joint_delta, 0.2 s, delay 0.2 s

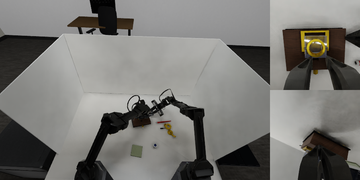R joints 5 49 -12 50 68 29, 473 -91 47, -14 71 -69, -79 -50 -36, 0. L joints -43 37 -7 17 51 -64, 412 -25 71, 26 4 -96, 18 -98 1, 26. Camera -114 69 943, 70 -3 -72, -1 -100 3

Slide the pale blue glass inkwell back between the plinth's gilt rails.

R500500500500500500500 L505508493502502498499
